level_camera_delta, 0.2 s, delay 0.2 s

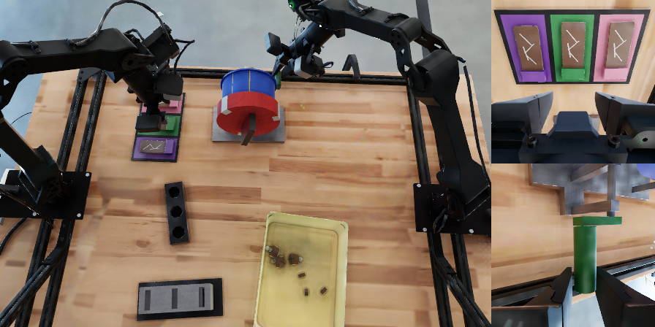R 77 806 577, -56 81 -17, -82 -57 2, 16. L -211 785 450, 17 99 -1, 5 0 100, 51. Camera 863, -1 93 37, 100 1 0

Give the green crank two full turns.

R487520500500500500499 L500500500500500500501
